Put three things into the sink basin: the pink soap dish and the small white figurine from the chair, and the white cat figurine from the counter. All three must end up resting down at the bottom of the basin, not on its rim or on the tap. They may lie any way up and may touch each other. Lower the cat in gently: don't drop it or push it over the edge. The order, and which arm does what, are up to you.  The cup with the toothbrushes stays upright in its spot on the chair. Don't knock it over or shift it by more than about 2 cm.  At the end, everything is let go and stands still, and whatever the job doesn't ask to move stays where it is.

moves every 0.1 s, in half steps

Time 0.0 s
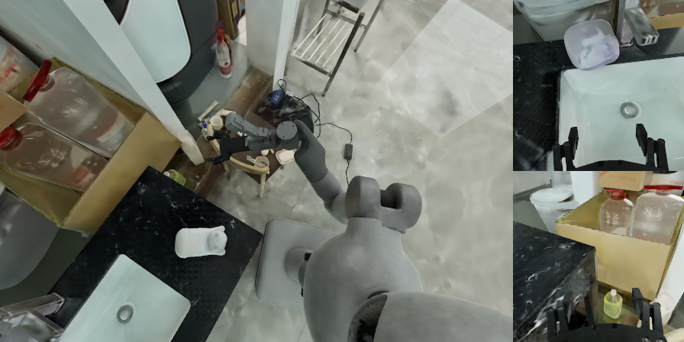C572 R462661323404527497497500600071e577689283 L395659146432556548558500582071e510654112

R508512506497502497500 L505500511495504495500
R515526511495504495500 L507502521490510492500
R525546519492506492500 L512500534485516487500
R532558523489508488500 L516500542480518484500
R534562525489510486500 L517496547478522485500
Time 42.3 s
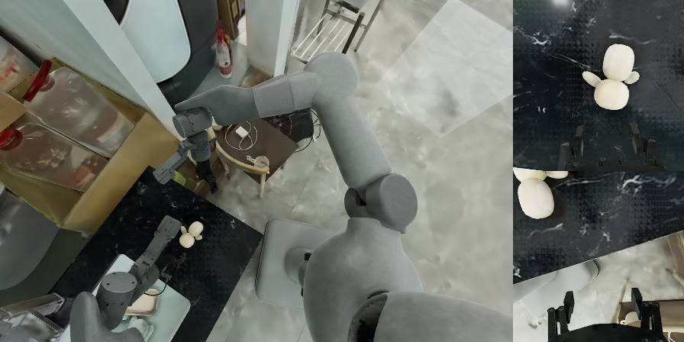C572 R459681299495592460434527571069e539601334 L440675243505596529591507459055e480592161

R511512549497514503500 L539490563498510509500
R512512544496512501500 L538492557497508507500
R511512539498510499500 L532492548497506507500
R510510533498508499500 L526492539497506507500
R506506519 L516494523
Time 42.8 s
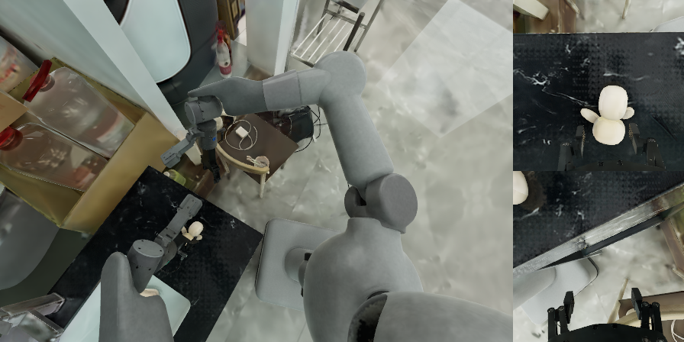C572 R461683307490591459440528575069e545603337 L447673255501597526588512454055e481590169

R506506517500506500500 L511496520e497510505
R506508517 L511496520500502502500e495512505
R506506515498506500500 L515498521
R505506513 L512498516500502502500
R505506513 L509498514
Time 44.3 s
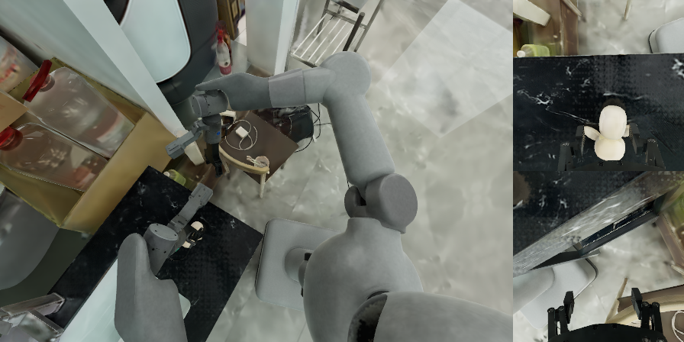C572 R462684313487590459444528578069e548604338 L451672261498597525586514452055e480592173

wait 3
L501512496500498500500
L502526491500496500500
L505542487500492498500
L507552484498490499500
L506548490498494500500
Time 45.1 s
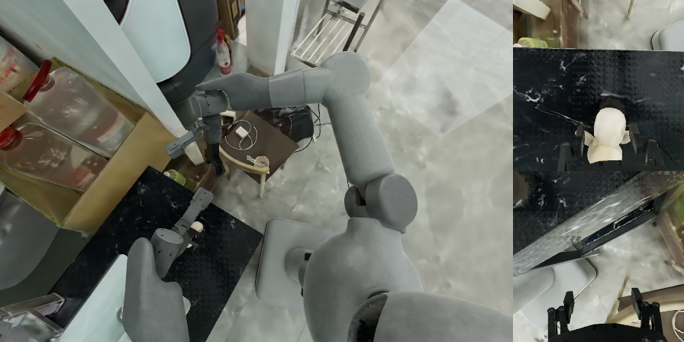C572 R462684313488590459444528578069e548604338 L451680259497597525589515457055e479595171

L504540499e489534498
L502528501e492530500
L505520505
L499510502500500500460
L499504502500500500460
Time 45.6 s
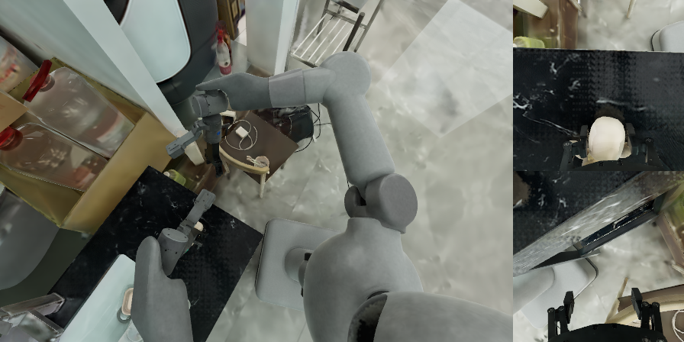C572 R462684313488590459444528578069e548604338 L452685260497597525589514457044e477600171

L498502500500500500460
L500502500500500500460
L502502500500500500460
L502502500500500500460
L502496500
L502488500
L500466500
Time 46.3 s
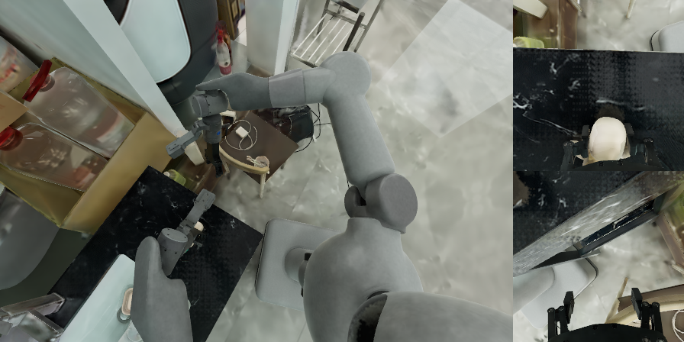C572 R462684313488590459444528578069e548604338 L452684260497597525589514457042e477600171

L498444500e504484493
L496432501e506480492
L497432503
L495456503
L494480501
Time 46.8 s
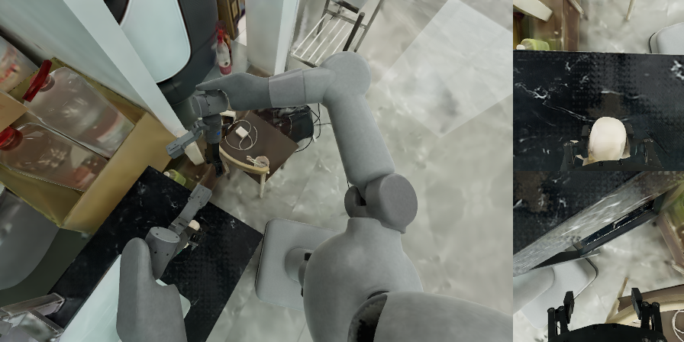C572 R462684313488590459444528578069e548604338 L452672260497597525589514457042e478595170

L498496500
L498496500
L498496500
L498496500
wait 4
L492500485500496500490
L485500473500492498490
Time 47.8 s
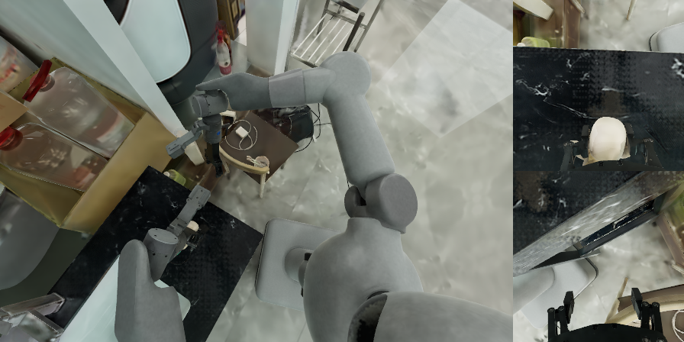C572 R462684313488590459444528578069e548604338 L451672258497597525590514459042e479595168

L475502452501486498490
L470506441501482498490
L464508434500482498490
L467510436499482496490
L467510436499482496490
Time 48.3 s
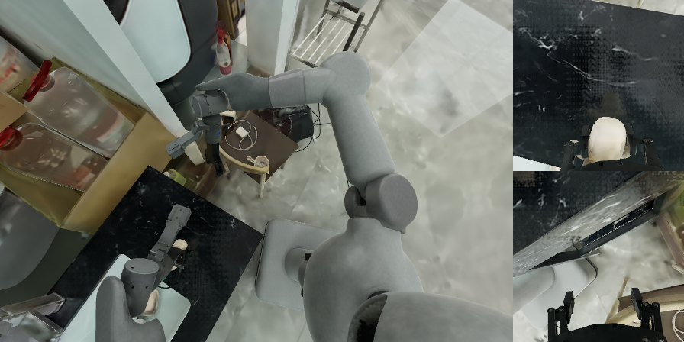C572 R462684313488590459444528578069e548604338 L443672244495597525595512473042e478596157

L467510436499482496490
L467510436499482496490e501520452
L467510436500482498490e502522454
L468512440501482498490
L467512438501482498490
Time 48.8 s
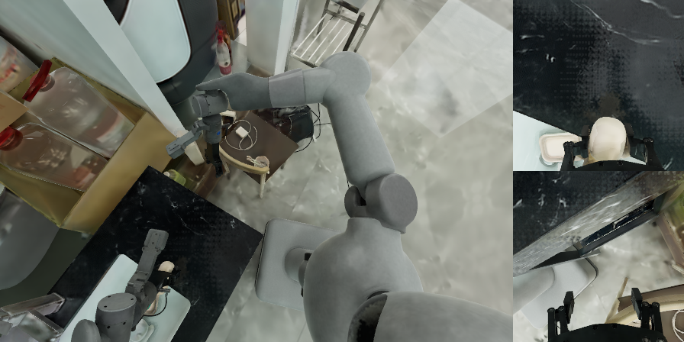C572 R462684313488590459444528578069e548604338 L434674228493597524599510488042e479599147

L467516436499480496490
L465518436499480496490
L467524438500480498490
L469530437500480498490
L472540443499480496490
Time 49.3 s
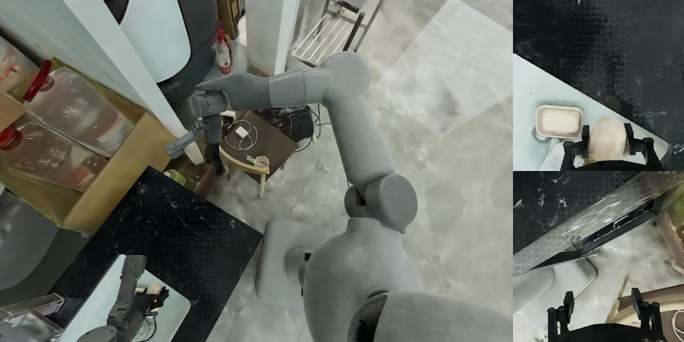C572 R462684313488590459444528578069e548604338 L425679213491597523600508506042e481602139

L473544445499478496490
L476552450500478498490
L479558454500480498490
L485562460500480498490
L485564462500480498490
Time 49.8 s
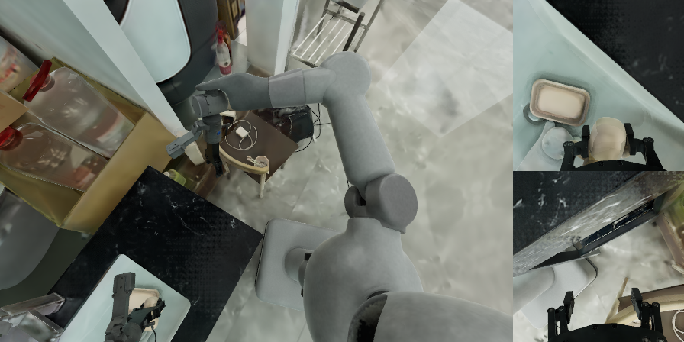C572 R462684313488590459444528578069e548604338 L419691202488597520597507524042e481610134

L488568468500480498490
L489570470500480498490
L492572473498482499490
L491570471498482499490
L495572477500484498490
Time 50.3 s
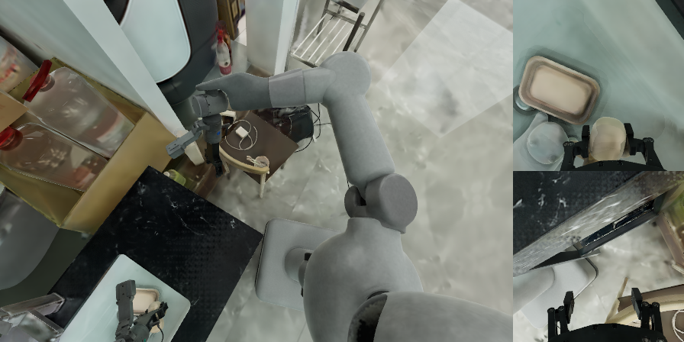C572 R462684313488590459444528578069e548604338 L416708195485597517592507540042e481620133

L495574481500486498490
L502568489500492498490
L503562497
L502544501
L502532500
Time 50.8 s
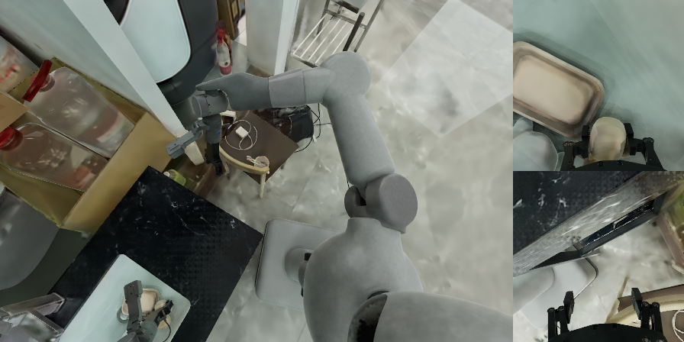C572 R462684313488590459444528578069e548604338 L415721193485598516589506544042e481627135

L502518500498502500517
L501510498498500500517
L501504498500500500515
L504504499500500500505e499490502
L504492499e500482498
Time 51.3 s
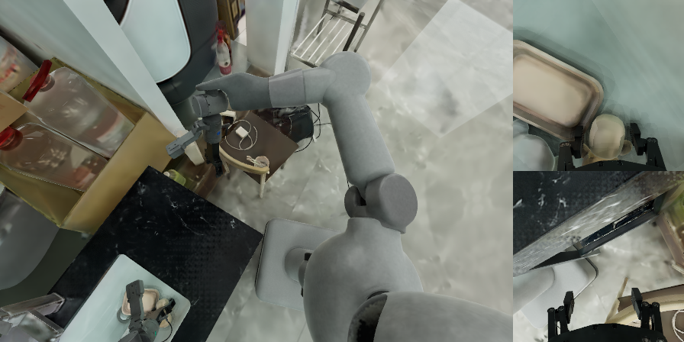C572 R462684313488590459444528578069e548604338 L416722193485598516589507544057e481627135

L501476496
L503456495
L506444492
L507434494
L507432494
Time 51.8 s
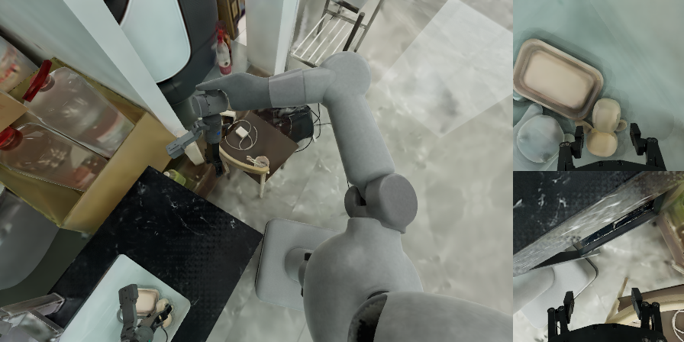C572 R462684313488590459444528578069e548604338 L417710191485598515590507544057e482620132

L505430495
L505430495
L505430495500500500506
L505432495500500500506
L503432495500500502508
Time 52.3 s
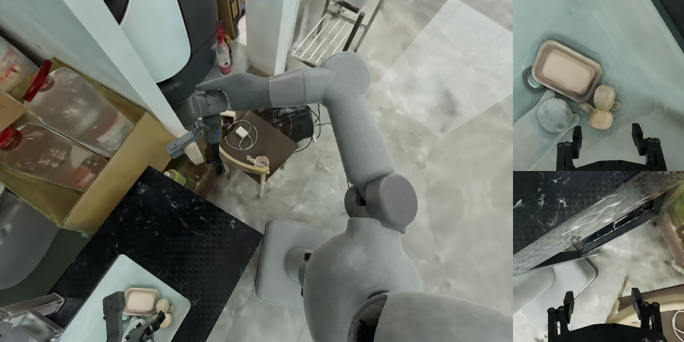C572 R462684313488590459445528578069e548604338 L418693190485598516590507544062e484611128

L503432495500500502505e511446495
L503432495500500500507e512442499
L501430494500502500505
L501458496
L499486496
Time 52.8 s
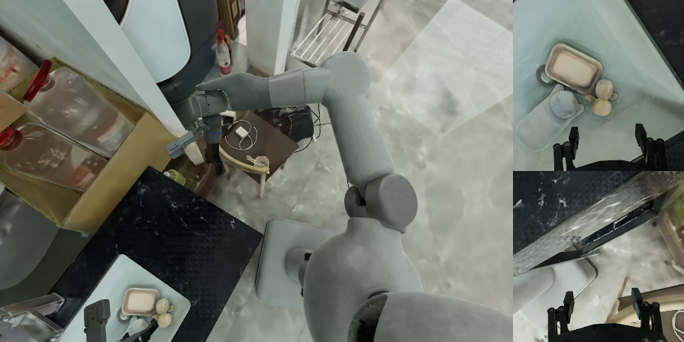C572 R462684313488590459445528578069e548604338 L419679190485598516590506543069e486601128

L501504496
L501504498
hold
hold
hold
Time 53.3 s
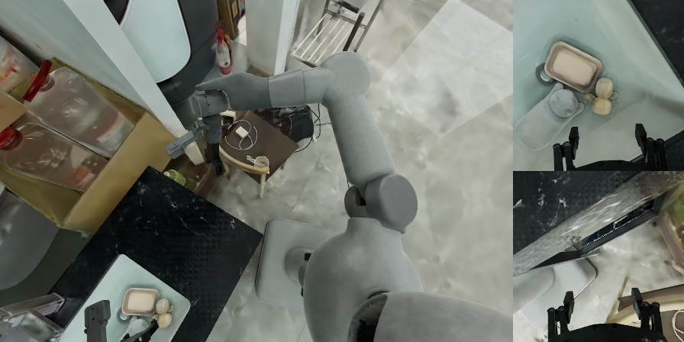C572 R462684313488590459445528578069e548604338 L419679189485598516590506543069e486601128

hold
hold
hold
hold
hold
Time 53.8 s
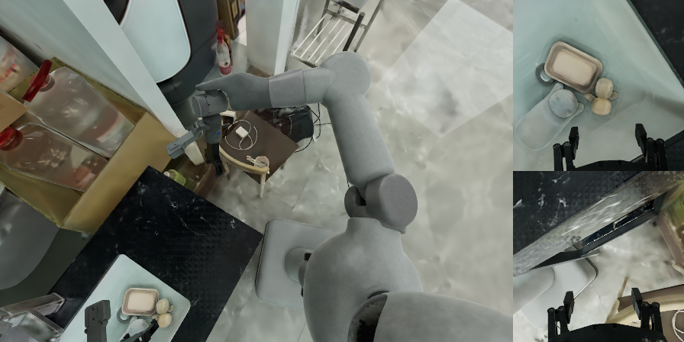C572 R462684313488590459445528578069e548604338 L419679189485598516590506543069e486601128

hold
hold
hold
hold
hold
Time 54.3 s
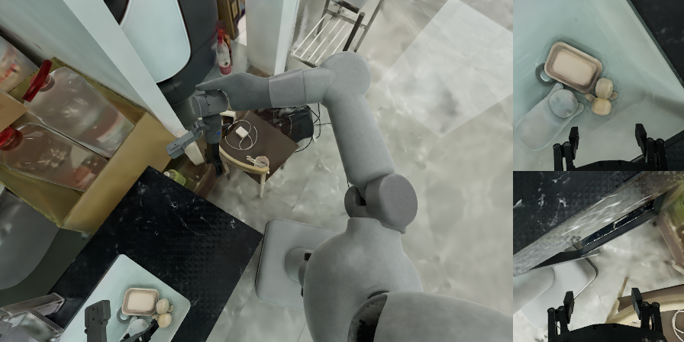C572 R462684313488590459445528578069e548604338 L419679189485598516590506543069e486601128

done
